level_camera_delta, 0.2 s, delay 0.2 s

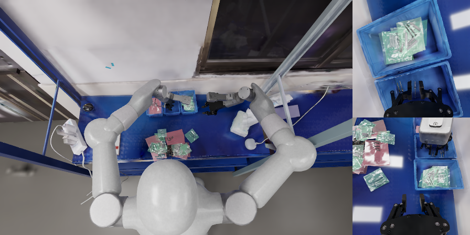R 159 1051 457, -71 71 0, -10 -10 99, 28. L -24 1125 529, 28 94 18, -16 23 -96, 16. Camera 1163, 0 93 36, 100 0 0

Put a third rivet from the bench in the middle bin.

R500500500500500500499 L498446474502517503501
